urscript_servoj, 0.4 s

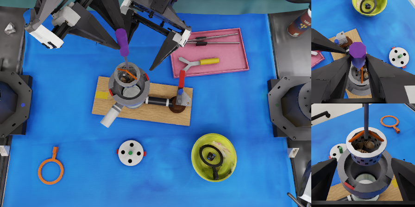R joints -30 24 -9 69 86 -104, 65 30 245, -80 45 -38, 49 87 -1, 66. L joints 22 -10 0 -37 71 53, 38 58 368, -37 -62 -69, -87 48 3, 15. Camera -129 7 668, 21 -3 -98, 1 -100 3
servoj([-0.5204, 0.4202, -0.1515, 1.1988, 1.5005, -1.8170]) # right
rq_move(5) # right
servoj([0.3860, -0.1677, -0.0061, -0.6539, 1.2442, 0.9293]) # left
rq_move(196) # left

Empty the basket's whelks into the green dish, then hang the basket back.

servoj([-0.5169, 0.4307, -0.1536, 1.2074, 1.4996, -1.8163]) # right
rq_move(0) # right
rq_move(255) # left
